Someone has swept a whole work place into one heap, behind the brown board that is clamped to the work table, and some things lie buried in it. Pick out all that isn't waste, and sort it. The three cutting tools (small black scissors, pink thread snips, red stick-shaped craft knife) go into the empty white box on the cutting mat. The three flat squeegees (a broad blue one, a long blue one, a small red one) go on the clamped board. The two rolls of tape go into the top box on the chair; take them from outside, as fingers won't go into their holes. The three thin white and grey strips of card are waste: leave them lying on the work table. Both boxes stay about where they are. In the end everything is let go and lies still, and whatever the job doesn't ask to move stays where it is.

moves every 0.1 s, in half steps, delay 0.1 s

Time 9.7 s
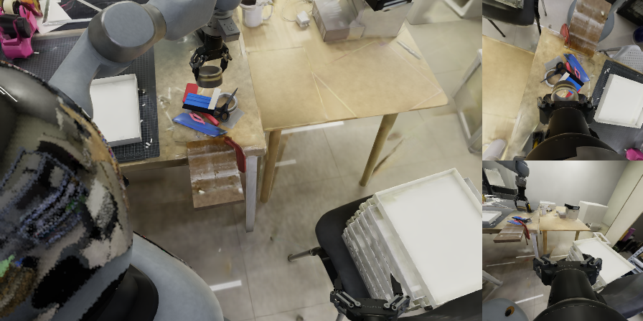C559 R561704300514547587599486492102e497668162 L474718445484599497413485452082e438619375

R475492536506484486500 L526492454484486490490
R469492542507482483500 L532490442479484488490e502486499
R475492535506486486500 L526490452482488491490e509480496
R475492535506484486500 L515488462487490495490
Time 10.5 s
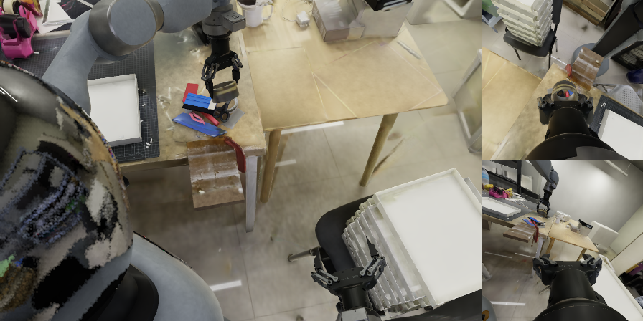C559 R549700316501536593592462513102e509673165 L487711423506595468424484438082e439611375

R475492535506484486500 L519490453482488495490
R476492534506484484500 L518492451479488494490e503480496
R471490541506482481500 L528488442476486492490
R475490536506486486500 L518492451481490494490
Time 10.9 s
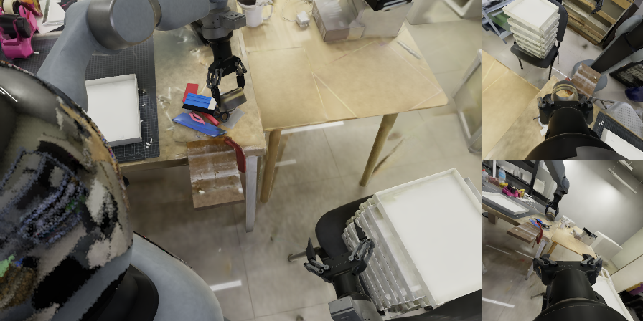C559 R544698323495532594585452521102e515675167 L492709414516589458429481433082e438607374

R475492536508484485500 L522490449480488492490
R471490541509480482500 L531486440477484489490
R476492534506486486500 L527490447480488492490
R475492535506486484500 L527490449482488491490
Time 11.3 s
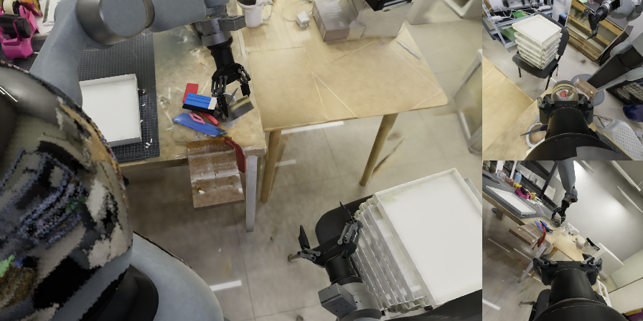C559 R538696331487528595575440528102e524680173 L497706402526580446435474429082e434605375

R469490542506480481500 L536486442478484486490
R476490534506484486500 L528488448481486489490e464498509
R477492536506484486500 L527492447482486491490e461498508
R471492541506482481500 L535484439479484488490
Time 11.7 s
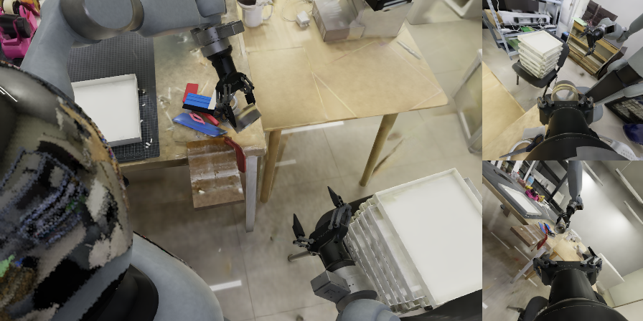C559 R533694337479526594565431533102e531683178 L502703394537571441440470426082e429604376

R476492534506486484500 L529488446481488489490
R475492535506484486500 L527490445481488489490
R471492541507480483500 L536484440479482488490
R477492536506484484500 L527488447480486492490
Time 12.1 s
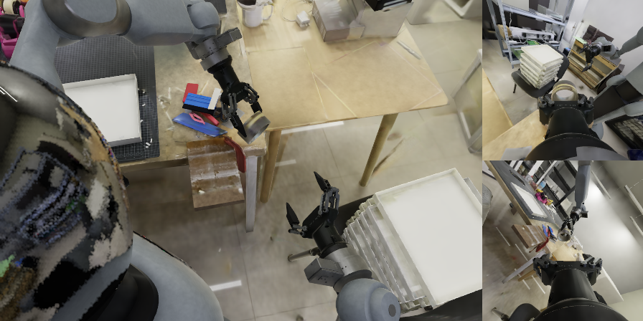C559 R527693345471524593552423536102e537686186 L509700383549559436445464424082e422603377

R481494529506488486500 L523490451482490491490
R480494527505488487500 L526490456484488490490
R482494527504488489500 L519494457486490494490e469514504
R486494522505490491500 L517496461488492494490e473514504
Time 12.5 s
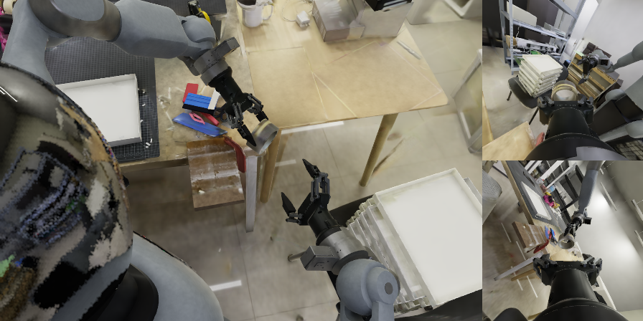C559 R523691351464524590540416538102e543689194 L513697375558548435450459424082e417604377

R492498515504494494500 L514496473491494495490
R492498511503496496500 L511498477492496497490
R492498511503496496500 L511498481494496496490
R492498511500496496500 L509500482494496496490
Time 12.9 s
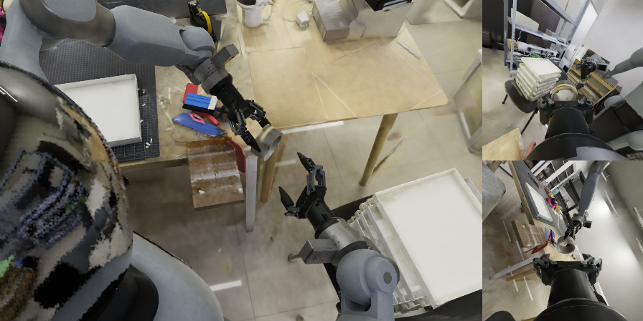C559 R521691353461523589534414537102e545690198 L516696370562543435451456425082e414605378

R494500510500496496500 L508500485495496498490
R495498509 L509500487496496497490
R495500507501496497500 L509498487496496497490
R495498507 L509498487495496498490
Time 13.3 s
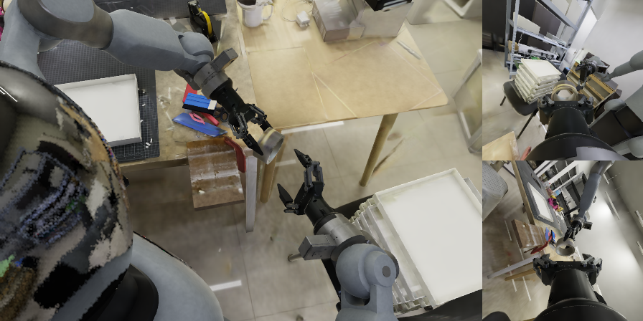C559 R520690355460524588531413538102e546691201 L517695368564540435452455425082e412606378

R496500506501498497500 L506500490e489512501
L504502494e490512503
L503502496
L503502496
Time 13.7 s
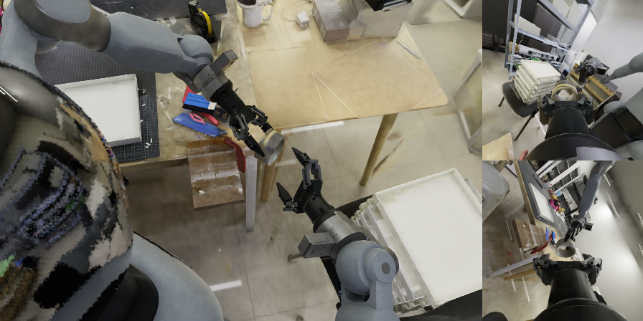C559 R519690356459524588530412538102e547691202 L518695367565539435453454425082e411607378

L503504496
L503504496
L501502497
hold
hold
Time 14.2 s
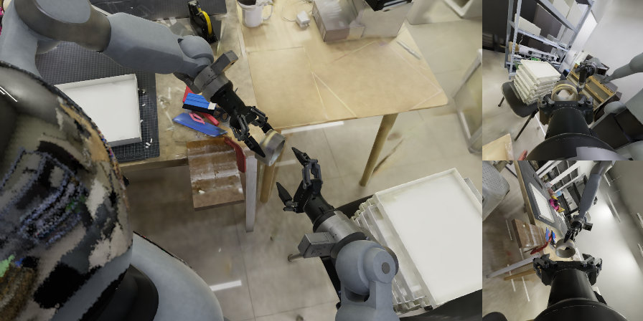C559 R519690356459524588530412538102e546692203 L518695367566539435453453425082e411607378

hold
R491504522
R481510543
R484508530
R486508527
R488510530
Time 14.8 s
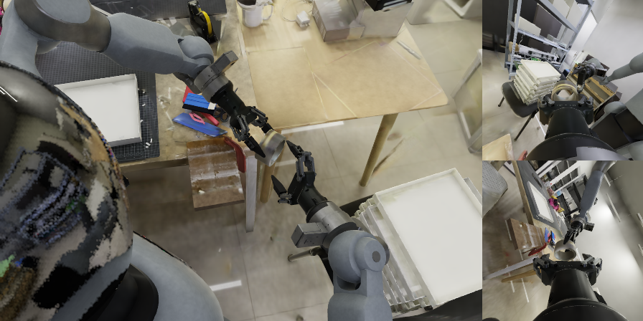C559 R516692363459524588529412538102e545695209 L518695366566538435453453425082e411607378

R485508529
R489506523
R492506520
R494504514
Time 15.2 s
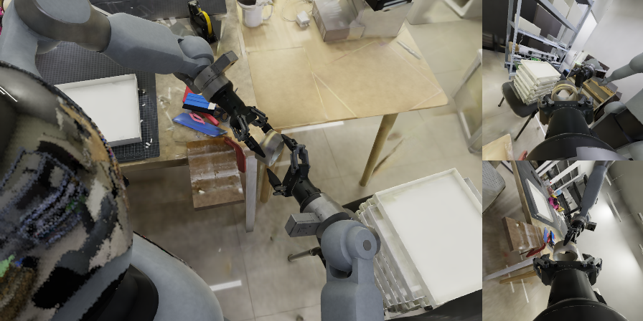C559 R514693367459524588529412537102e544697214 L518695366566538435453453425082e411607378

R494504512
R494504512
R496506511
R496504511
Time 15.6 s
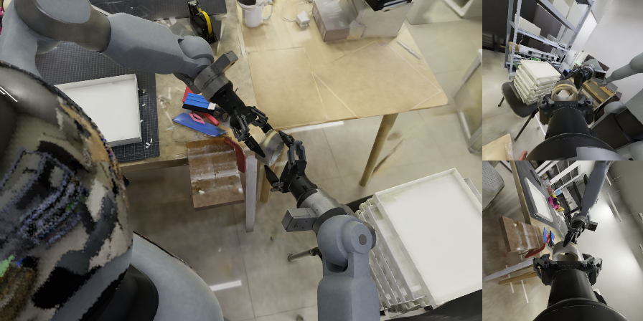C559 R513694370459524588529412538102e543699217 L518695366566538435453453425082e411607378

R496504511
R496504506
R499504503500500500460
R500500500500500500460
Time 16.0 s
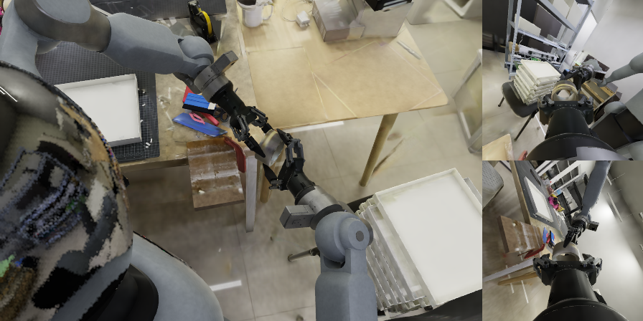C559 R512694372459524588529412538098e543699218 L518695366566538435453453425082e411607378

R500500500500500500460
R500498500500500500460
R500498500500500500460
R500498500500500500460
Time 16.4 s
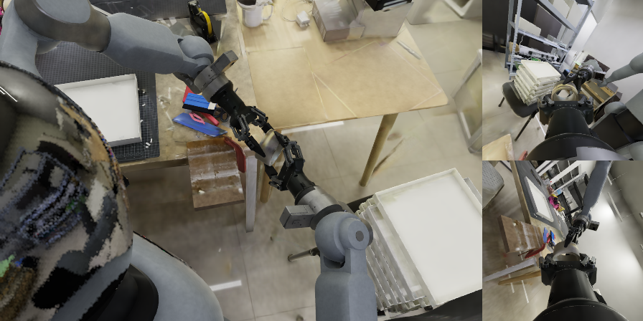C559 R512695372459524588529412538082e543699218 L518695367566538435453454425082e411607378

hold
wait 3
L499502498499500498521
L499502498499500498521
L499502498500500500518
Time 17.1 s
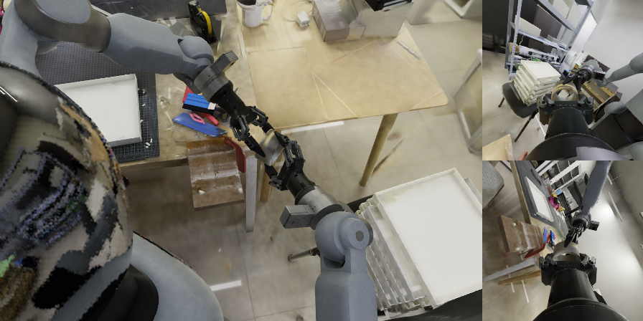C559 R512694372459524588529412538082e543699219 L518695366566538435453454425096e410607378

L499500503500500500506
hold
hold
hold
